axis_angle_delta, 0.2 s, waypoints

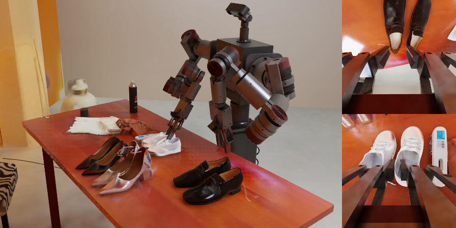R 332 -27 54, 56 14 -82, 11 -99 -9, 11. L 288 477 214, -24 -21 -95, 16 -97 18, 38. Camera 942 1676 840, -32 -88 -34, -94 34 0

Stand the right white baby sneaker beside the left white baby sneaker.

right position: 0.3 0.0 -0.4; rotation: -0.63 -0.43 -0.65 0.4; gripper: 3.0
left position: 0.0 0.0 0.0; rotation: -0.36 0.40 -0.85 0.3; gripper: 3.9
